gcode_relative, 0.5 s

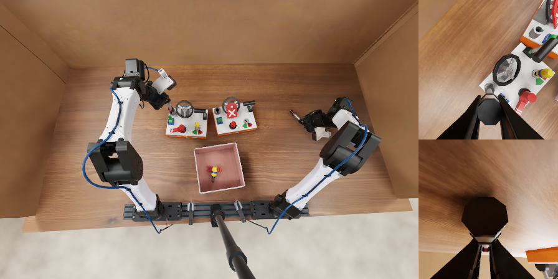R 410 -437 17, 39 29 -87, -59 81 1, 11. L 450 204 179, 33 -38 -86, -76 -65 -1, 23. Camera 31 33 899, 31 -1 -95, -2 -100 0

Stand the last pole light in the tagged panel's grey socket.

T1 G91 G1 X3.0 Y39.7 Z46.0 A-11.4 B-3.5 C11.2 S0.0
T2 G91 G1 X0.6 Y0.5 Z-9.7 A0.0 B0.3 C0.4 S0.0
